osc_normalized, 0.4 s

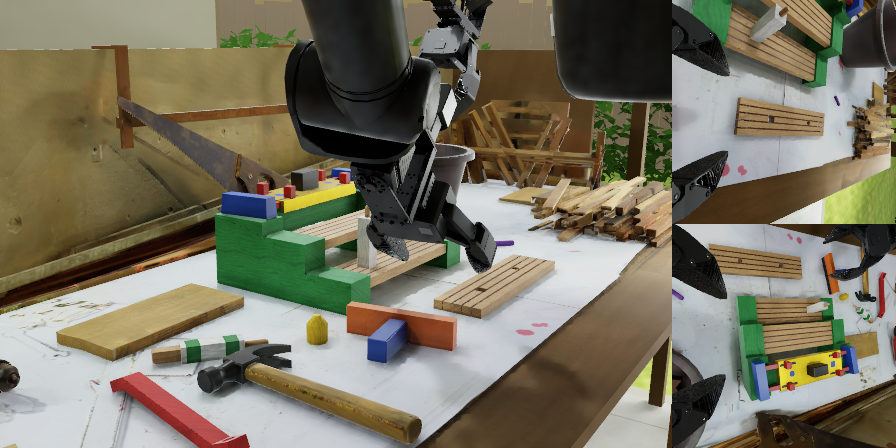R 390 -182 220, 6 49 -87, 99 -12 0, 92. L 187 123 75, 8 -73 -68, -99 -10 -1, 92. Camera -233 945 351, 56 -79 -23, -81 -58 0

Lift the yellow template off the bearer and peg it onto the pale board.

[0.000, 0.000, 0.000, 0.000, 0.000, 0.000, -1.00, -0.001, 0.298, 0.016, -0.137, -0.015, 0.032, -1.00]
